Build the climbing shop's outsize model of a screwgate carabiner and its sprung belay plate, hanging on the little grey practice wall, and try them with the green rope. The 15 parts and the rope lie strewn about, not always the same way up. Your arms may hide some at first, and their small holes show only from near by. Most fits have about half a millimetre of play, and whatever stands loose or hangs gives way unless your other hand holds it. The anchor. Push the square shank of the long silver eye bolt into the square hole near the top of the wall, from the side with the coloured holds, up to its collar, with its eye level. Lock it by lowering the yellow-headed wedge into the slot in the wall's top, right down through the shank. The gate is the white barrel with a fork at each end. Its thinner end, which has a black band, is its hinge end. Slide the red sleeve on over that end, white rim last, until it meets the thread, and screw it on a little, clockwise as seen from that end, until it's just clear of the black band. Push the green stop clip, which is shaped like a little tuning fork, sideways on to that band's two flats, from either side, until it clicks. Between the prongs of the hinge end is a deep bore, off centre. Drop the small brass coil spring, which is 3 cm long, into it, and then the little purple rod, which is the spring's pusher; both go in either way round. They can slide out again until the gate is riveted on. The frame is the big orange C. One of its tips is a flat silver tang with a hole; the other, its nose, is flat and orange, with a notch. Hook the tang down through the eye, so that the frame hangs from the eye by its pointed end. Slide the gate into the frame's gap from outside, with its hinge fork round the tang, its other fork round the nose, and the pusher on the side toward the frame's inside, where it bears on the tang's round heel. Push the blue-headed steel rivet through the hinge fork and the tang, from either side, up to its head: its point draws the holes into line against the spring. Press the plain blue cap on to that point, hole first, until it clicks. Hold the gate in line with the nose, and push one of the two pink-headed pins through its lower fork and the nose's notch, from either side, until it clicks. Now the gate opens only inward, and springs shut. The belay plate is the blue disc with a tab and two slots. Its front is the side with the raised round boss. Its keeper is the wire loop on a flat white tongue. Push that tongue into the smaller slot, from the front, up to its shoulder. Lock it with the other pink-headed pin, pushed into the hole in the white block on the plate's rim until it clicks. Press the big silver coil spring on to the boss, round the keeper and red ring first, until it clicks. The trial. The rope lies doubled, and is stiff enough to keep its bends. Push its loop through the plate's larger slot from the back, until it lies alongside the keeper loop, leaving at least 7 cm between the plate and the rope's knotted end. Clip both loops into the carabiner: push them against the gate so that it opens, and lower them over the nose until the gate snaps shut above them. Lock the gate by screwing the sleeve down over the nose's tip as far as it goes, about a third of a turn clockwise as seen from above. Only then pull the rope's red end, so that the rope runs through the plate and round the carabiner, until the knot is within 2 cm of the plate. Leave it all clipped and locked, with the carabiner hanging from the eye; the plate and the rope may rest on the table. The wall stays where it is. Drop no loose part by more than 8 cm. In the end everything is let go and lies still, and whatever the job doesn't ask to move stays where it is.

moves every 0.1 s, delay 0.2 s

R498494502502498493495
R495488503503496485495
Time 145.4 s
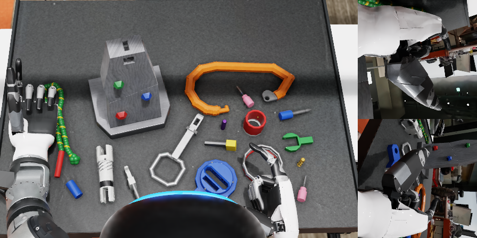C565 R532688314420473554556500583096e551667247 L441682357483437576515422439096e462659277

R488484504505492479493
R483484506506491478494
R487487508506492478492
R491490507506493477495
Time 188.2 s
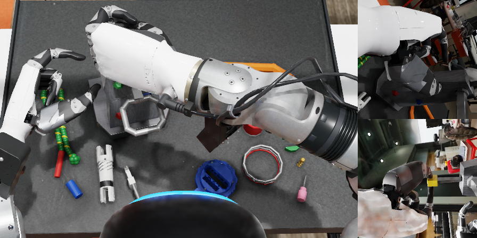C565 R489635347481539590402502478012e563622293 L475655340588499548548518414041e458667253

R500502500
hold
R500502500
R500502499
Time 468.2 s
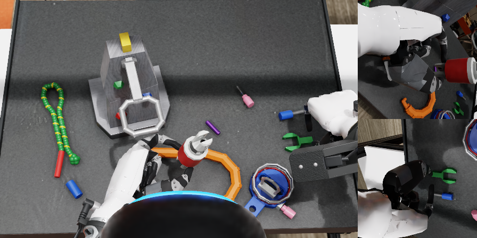C565 R568700335490599498480500598020e582637269 L511684318590519538538507408028e448662248

R503505505500504499500 L503500498501497502490
R502506504500503500500 L503500497
R503505504500503500500 L503500497501498502490
R502502504 L503500497
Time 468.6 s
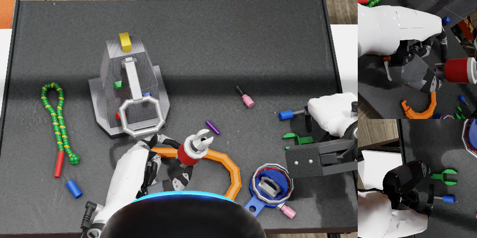C565 R569703336489599498486501599020e580639270 L511684319588521543542509410028e449663247

R500500504 L503500496
R500498503 L503500496
R500497503 L504499496
R500497503 L504499496
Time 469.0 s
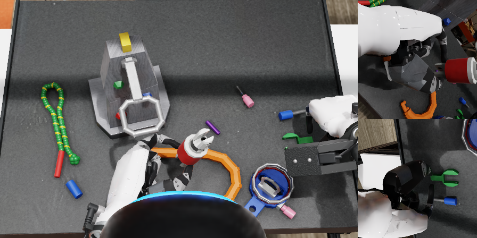C565 R569705336489599497488501599020e580640270 L511684319587522544543510410028e450663247

R500497503 L503500496
R500497503 L503500496
R500497503 L503499496
R500497503 L504499496
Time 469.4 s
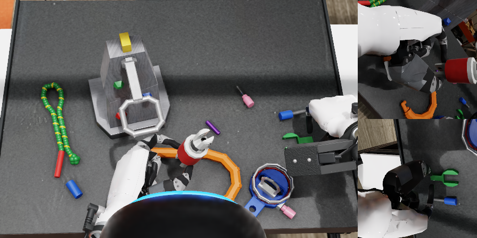C565 R569704336489599498488501599020e580640270 L511684319587522544543510410028e450663247

R500497503 L504499497
R500497503 L504499497
R500497503 L503500497
R500497503 L503500496
R500498502 L503500497
R500498501 L503499497
L503500497
L503500497
L504499497
L503499497
L503500497
L503500497
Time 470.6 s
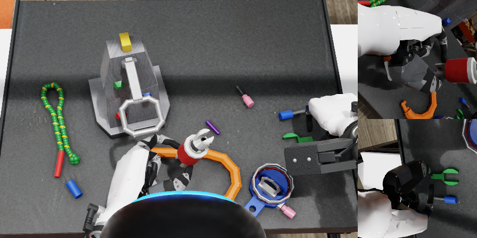C565 R569704336489599498487501599020e579640271 L511684319587522544543510410028e450663247

L504499497
L503500497
L503500497
L503500497
R499505501 L503500497
R499509501499500499500 L503500497
R499512501 L503500497
R499512499 L503500497
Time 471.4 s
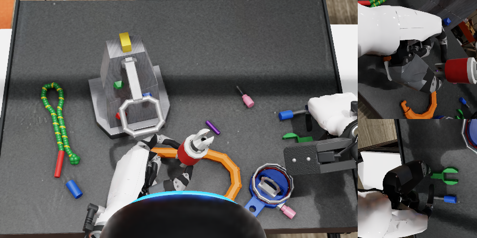C565 R569704337489599498487500599020e579640271 L511684319587522544543510410028e450663247

R499509499 L503500497
R499508499 L503500497
R499509499 L503500497
R498510499 L502500497
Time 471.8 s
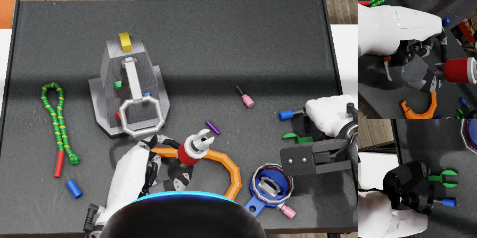C565 R569707337491600498488501599020e578642272 L511684319587522544543510410028e450663247

R498508499 L502500497
R498505499 L502500497
R498503499 L503500497
R498503499 L502500497
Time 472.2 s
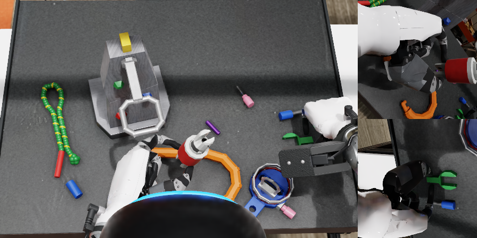C565 R569709337491600498488501599020e577643272 L511684319587522544543510410028e450663247

R498503499 L502500498
R498503499 L502500498
R498502499 L502500498
R498502499 L502500498
R498502499 L502500498
R498502499 L502500498
R498502499 L502500498
R498502499 L502500498
L502500498
L501500498
